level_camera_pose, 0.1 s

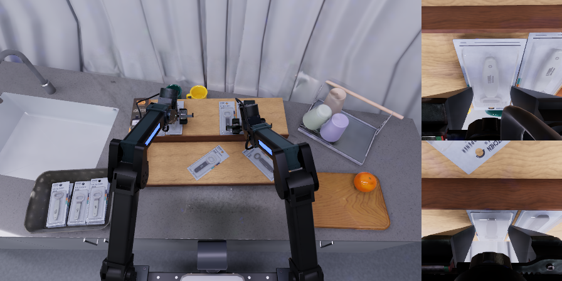R 133 929 569, 0 77 63, -100 1 -1, 51. L -161 921 597, 1 87 50, -100 1 1, 48. Camera 1035, -1 88 47, 100 1 0
R533732392500577563400501499051 L460730399501587550400501501048

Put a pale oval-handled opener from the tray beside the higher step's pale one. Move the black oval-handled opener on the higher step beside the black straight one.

R533732392500577563400501499011 L459733399500587549400500499007
